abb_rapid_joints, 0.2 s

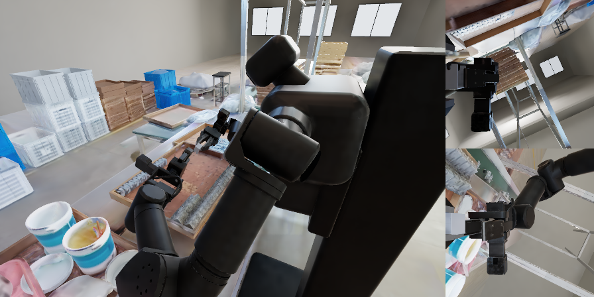R joints -5 -34 12 -96 -26 -24 76, 366 -113 260, -1 100 -3, 91 2 42, 21. L joints -25 43 -43 -104 103 37 -23, 375 -25 259, 11 -99 5, -42 0 91, 45. Camera -45 562 698, 36 -79 -50, -91 -41 0
T_ROB_R: MoveAbsJ [-5.3,-33.7,12.3,-96.2,-26.1,-24.2,75.5], vmax, fine, tool0;
T_ROB_R: g_MoveTo 20.6;
T_ROB_L: MoveAbsJ [-25.2,43.4,-42.7,-104.5,103.4,37.3,-23.0], vmax, fine, tool0;
T_ROB_L: g_MoveTo 45.4;

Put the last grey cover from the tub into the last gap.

T_ROB_R: MoveAbsJ [-5.7,-43.2,8.8,-99.7,-26.5,-15.5,77.2], vmax, fine, tool0;
T_ROB_R: g_MoveTo 0.0;
T_ROB_L: MoveAbsJ [-23.1,49.1,-40.5,-106.6,104.7,37.7,-26.3], vmax, fine, tool0;
T_ROB_L: g_MoveTo 45.7;
